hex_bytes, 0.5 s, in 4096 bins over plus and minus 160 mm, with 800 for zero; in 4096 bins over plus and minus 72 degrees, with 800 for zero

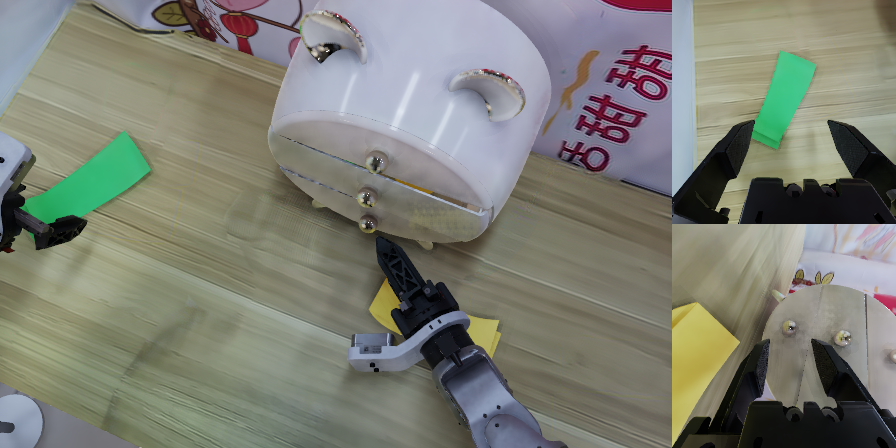R 55 646 202, -45 22 87, -25 -96 11, 45. L -312 648 263, 28 82 50, 87 0 -49, 82. Camera 711, 0 94 35, 100 0 0

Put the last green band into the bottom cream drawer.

7F780C8E67FF8028067208027C18A57FD80F810009
